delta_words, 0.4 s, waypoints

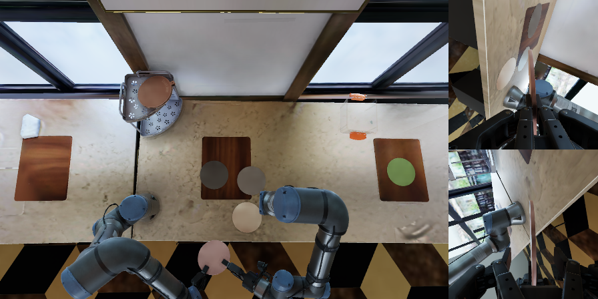R 26 1309 -257, -80 39 45, 20 88 -42, 62. L -61 1324 -281, 49 28 82, -20 -88 42, 6. Camera 1485, 2 98 21, 100 -2 0

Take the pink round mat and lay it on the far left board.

R right 12 up 12 near 8 tipright 1 open 26 L left 6 up 10 near 8 tipaway 0 close 6
